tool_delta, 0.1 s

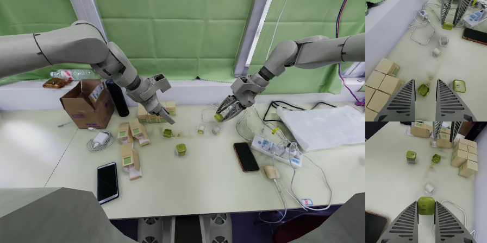R 190 502 493, -50 86 -4, -35 -16 92, 40. L -56 484 465, 41 89 21, 45 0 -89, 53. Base. Head 0 48. Camera 619, 1 74 67, 100 -1 0

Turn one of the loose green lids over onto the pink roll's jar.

R492499503504490499495 L491500509497491512501 B500500500 E500499
